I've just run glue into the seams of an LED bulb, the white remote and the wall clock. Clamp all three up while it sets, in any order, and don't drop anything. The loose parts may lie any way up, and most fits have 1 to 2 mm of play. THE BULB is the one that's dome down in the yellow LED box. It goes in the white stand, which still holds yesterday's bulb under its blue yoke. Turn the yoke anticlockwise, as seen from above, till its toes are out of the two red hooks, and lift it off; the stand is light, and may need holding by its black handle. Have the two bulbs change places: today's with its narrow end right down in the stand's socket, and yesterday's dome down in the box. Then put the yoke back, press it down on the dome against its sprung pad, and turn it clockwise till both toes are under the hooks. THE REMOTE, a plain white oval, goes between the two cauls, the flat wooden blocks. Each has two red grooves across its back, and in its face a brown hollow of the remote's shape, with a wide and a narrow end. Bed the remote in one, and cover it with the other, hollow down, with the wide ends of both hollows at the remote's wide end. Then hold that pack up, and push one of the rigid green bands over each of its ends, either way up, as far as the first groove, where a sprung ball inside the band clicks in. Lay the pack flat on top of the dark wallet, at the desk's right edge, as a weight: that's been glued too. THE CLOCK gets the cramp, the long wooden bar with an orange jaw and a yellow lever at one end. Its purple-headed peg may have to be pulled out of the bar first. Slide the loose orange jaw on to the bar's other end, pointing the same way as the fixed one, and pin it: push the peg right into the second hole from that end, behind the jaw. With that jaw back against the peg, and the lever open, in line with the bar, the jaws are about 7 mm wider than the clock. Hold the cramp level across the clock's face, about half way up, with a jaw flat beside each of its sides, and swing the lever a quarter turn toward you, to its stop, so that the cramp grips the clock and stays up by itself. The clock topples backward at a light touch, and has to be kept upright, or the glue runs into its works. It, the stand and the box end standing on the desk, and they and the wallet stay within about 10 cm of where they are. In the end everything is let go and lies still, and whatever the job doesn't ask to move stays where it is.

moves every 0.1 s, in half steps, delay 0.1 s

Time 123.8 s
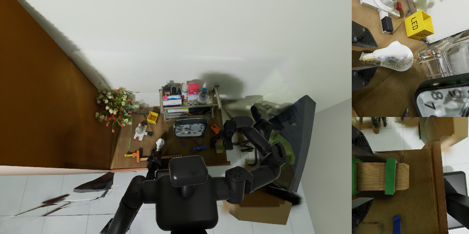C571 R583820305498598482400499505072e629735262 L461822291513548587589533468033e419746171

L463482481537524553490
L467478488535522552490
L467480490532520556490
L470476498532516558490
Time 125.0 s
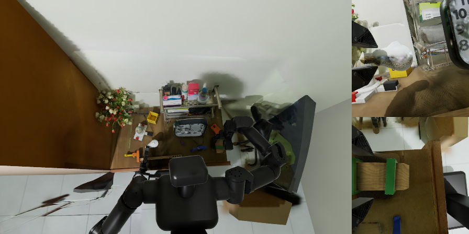C571 R583820305498598482400499505072e629735262 L444808298508516598465593488033e410744176

L499466576496510564490
L502460590494512564490
L503460600490514563490
L508454617488518563490
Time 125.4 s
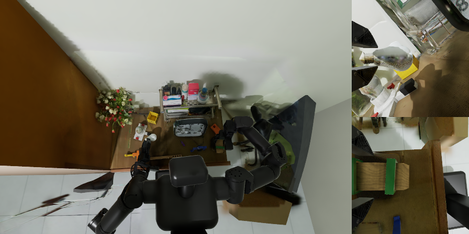C571 R583820305498598482400499505072e629735262 L444805313505530595426565484032e403748187

L511450629486522563490
L516444641486524559490
L518440652486526557490
L518436648491526547490
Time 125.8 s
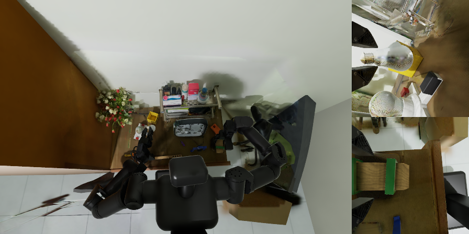C571 R583820305498598482400499505072e629735262 L447803336504550587404524490032e394753213

L512438641493522542490
L510444613496516530490
L512450587501510518490
L507470547501504508490
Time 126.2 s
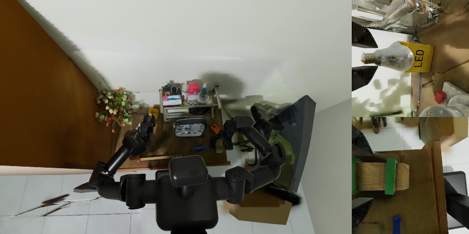C571 R583820305498598482400499505072e629735262 L448797357502557582400501502032e394756237

L507482518
L504494502
hold
hold
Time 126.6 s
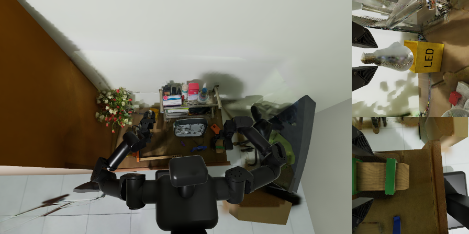C571 R583820305498598482400499505072e629735262 L449795359502556583400501502032e396757243

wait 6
L503494520
L506492536500496500490
L507498541500494498490
L510512535500496498490
L505530520
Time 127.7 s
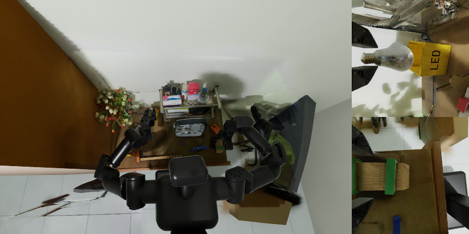C571 R583820305498598482400499505072e629735262 L450795366500556583400501499032e400759246

L504542506
L502558498
L500570496
L500570494
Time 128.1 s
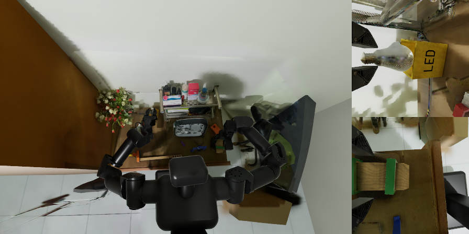C571 R583820305498598482400499505072e629735262 L450805367500556583400501499032e402762246

L500562494
L502548496
L502538496
L500522498
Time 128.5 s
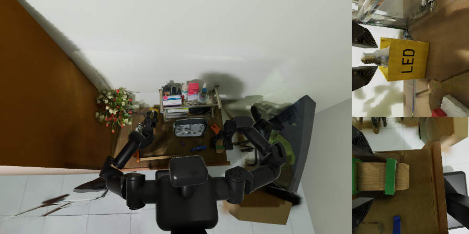C571 R583820305498598482400499505072e629735262 L450814367500556583400501499032e404764245

L500510498
hold
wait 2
L500502500500500498514
L500502500500500498514
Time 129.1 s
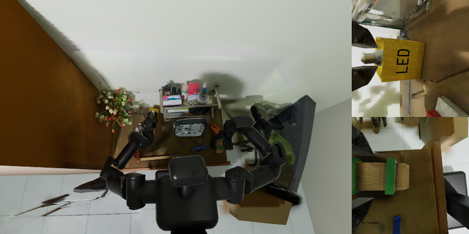C571 R583820305498598482400499505072e629735262 L450815367500556583400501499032e404765245

L498502500498498500511
L498500500498498500505
hold
hold
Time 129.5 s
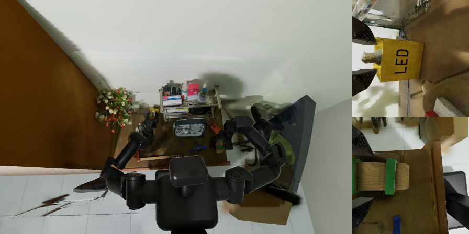C571 R583820305498598482400499505072e629734262 L450816366499557582400501498043e404764244

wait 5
R500474506502504500500 L501478488
R499448512502506500500 L500454474
R502468556512530503500 L510446449504508500500
R499500596522556503500 L519454425504516500500
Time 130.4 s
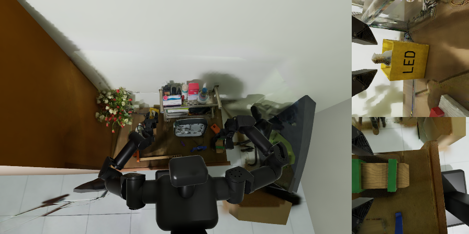C571 R582814310495599486401497515072e630732261 L451807362501556583400502500044e400761241

R502514592520566505500 L537478396504526498500
R497516578517566511500 L548492381506532498500
R498518564513568513500 L559508370502538500500
R498518554509568515500 L565508370502540498500
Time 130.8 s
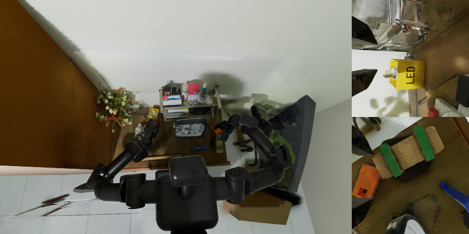C571 R582817329486599504421486560072e632732258 L462802341521551584402503522044e390751230

R497518542505566516500 L571506376502542498500
R498518534503566516500 L578510379500544498500
R496518528501568518500 L590506390502548498500
R495516522499566520500e497526480 L597502398502550498500
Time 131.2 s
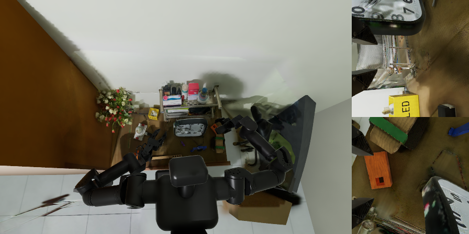C571 R581820338478596517464476590072e633733254 L478801318548547574415503552044e384741224

R495516514495566518500e493532482 L604498413502550498495
R489516509495568520500 L609494423502550500495
R488514505493566520500 L618486442502550498494
R490512503491564521500 L625480454504550496500
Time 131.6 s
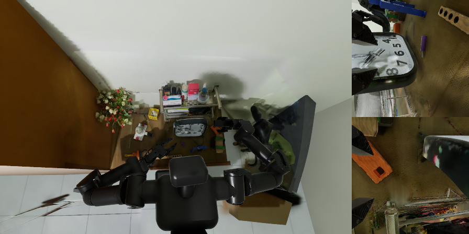C571 R581823341476594525515478596072e631739251 L500802301572547551440503580039e387746226

R490512501491566521500 L630474471506548496500
R492512497489566519500 L634472475504548498500
R488510493489562519500 L625468486504544498500
R490508495489560517500 L617468494504540498500
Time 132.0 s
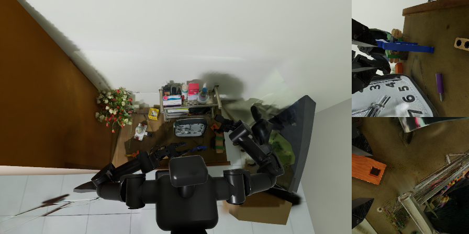C571 R580826341476592529561491579072e625749250 L526799293585547524471502596037e398760236

R492506495491546513500 L586476500504528500500
R490502497493532512500 L562480502504520500500
R496500498498516506500 L532490500502510500500
L512494503
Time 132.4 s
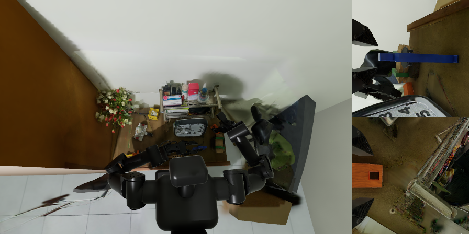C571 R579827340477592530579500562072e619758248 L539795293588547512486501599037e408767248

hold
hold
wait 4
L514520501
L528540504502500500500
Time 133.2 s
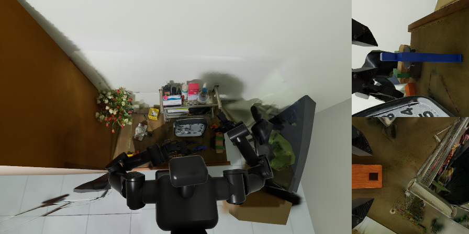C571 R579827340477592531579499562072e618759248 L540797294587547512486500599037e410768249

L530546500
L528542500
L516522501
L506506498
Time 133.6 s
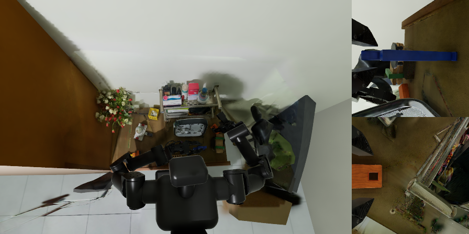C571 R579827340477592531579499562072e618759248 L545805294587547512486500599037e414770250

L502498500500502498463
L500498500500502498463
L500500500500500500474
L500500500500500500485
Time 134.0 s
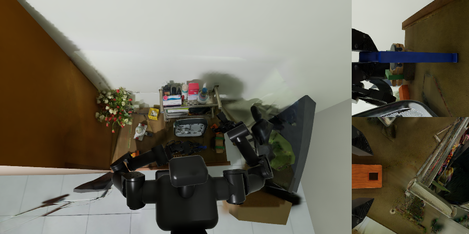C571 R579827340477592531579499562072e618759248 L545805294588546512487500599016e414770250

L500500500500500500485
L500500500500500500485
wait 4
L496474500
L492446499500496500490
L447442506502474498490
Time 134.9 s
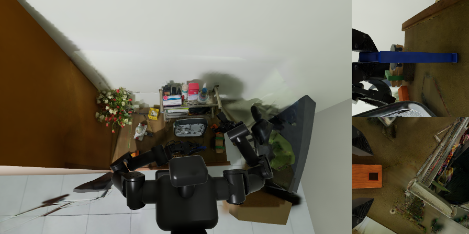C571 R579827340477592531579499562072e618759248 L544801293587547512486501599016e411768247

L403458507502456498490
L366488497498446502490
L356494496496442502490
L354502496496442502490
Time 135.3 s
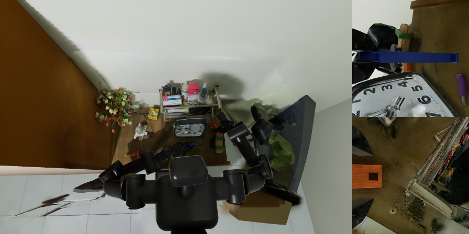C571 R579827340477592531579499562072e618759248 L520793298577546546449499586016e399760232

L354506500496440502490
L355510504494438502490
L359512508494438502490e450404471
L363512517494436502490e469434484
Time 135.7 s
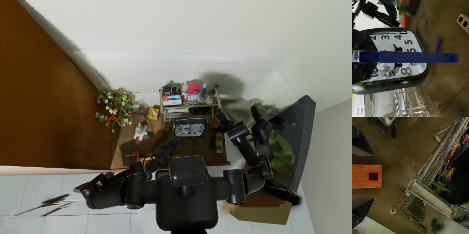C571 R579827340477592531579499562072e618759248 L490792303547545576415500553016e387745217

L364510529494434502490
L373506543496430500490
L382500554498428500490
L391492575500440498490
